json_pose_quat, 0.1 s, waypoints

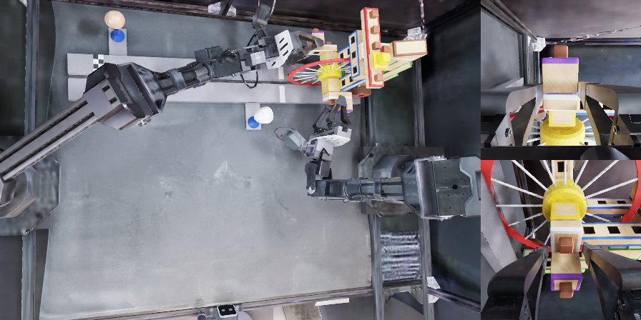R 192 -264 105, 97 -22 1, 0 2 100, 36. L 328 -212 104, 30 -95 0, 0 -1 100, 36. Camera -4 197 870, 7 -27 -96, -2 -96 27
{"right": {"position": [0.192, -0.264, 0.105], "rotation": [0.560, 0.546, 0.446, 0.436], "gripper": 0.036}, "left": {"position": [0.328, -0.212, 0.104], "rotation": [0.697, 0.701, 0.106, 0.109], "gripper": 0.036}}

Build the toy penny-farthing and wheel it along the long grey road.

{"right": {"position": [0.193, -0.263, 0.105], "rotation": [0.560, 0.547, 0.444, 0.436], "gripper": 0.062}, "left": {"position": [0.321, -0.214, 0.104], "rotation": [0.697, 0.703, 0.098, 0.106], "gripper": 0.062}}
